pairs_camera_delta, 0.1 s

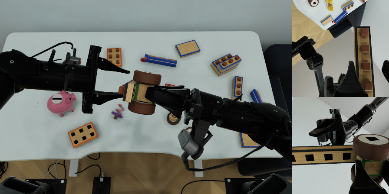R 13 -7 425, -96 -28 -1, -3 15 -99, 31. L -57 -32 519, 85 7 52, 17 -97 -16, 48. Camera 854, 1 -40 -92

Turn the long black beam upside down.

R: position x=+0 y=+1 z=+3 rotation rx=+0.4 ry=+0.5 rz=+0.1 grip=-31 | L: position x=+0 y=+0 z=+0 rotation rx=+0.0 ry=+0.0 rz=-0.1 grip=-1
